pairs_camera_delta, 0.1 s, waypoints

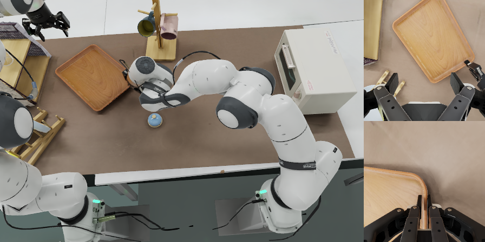R -252 -179 1239, -35 7 94, 63 75 18, 11. L -492 -326 980, 1 37 93, 97 -21 7, 88. Camera 1042, -2 -45 -89

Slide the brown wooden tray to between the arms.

R: position x=+40 y=-21 z=+3 rotation rx=-1.2 ry=-3.0 rz=-6.4 grip=-11
